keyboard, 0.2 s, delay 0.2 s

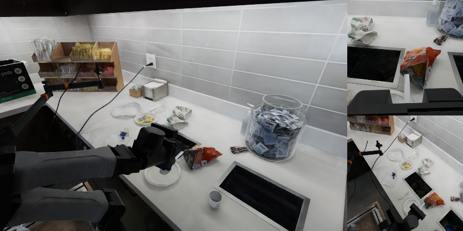R -14 480 488, 51 46 73, 82 -2 -57, 11. Camera 575, -1 49 87, 100 2 0

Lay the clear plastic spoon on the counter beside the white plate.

> d17 f16 s20 e4 x11
